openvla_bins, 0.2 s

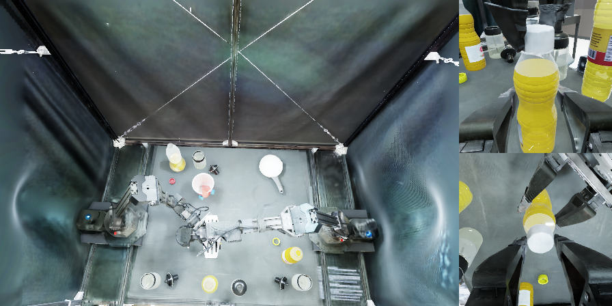R -57 350 1047, 0 44 90, 0 -90 44, 29. L -56 384 1108, 73 62 -29, -68 65 -33, 43. Camera 1250, 2 -44 -90

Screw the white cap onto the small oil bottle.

128 129 127 128 164 201 86 128 128 128 128 128 128 91
